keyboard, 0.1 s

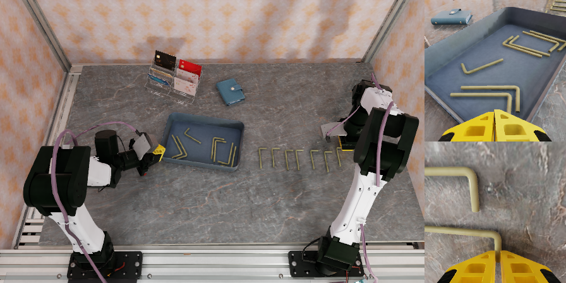R 438 939 523, 1 99 -14, 0 14 99, 4. L -164 897 484, 80 36 48, 49 6 -87, 0. Camera 952, 0 87 50, 100 0 0

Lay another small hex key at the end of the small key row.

R> x4
